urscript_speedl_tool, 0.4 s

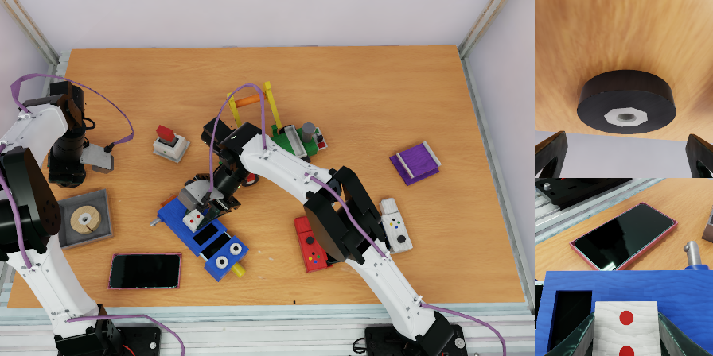R -151 797 249, -63 50 -60, -71 -6 70, 36. L -470 826 379, -45 89 -9, 17 -1 -98, 78. Camera 863, 1 92 40, 100 -1 0

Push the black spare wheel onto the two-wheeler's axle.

speedl(in_tool([0.000, 0.000, 0.000, 0.00, 0.00, 0.00]), a=5) # right
rq_move(198) # right
speedl(in_tool([0.015, 0.000, 0.025, 0.00, 0.00, 0.00]), a=5) # left
rq_move(41) # left
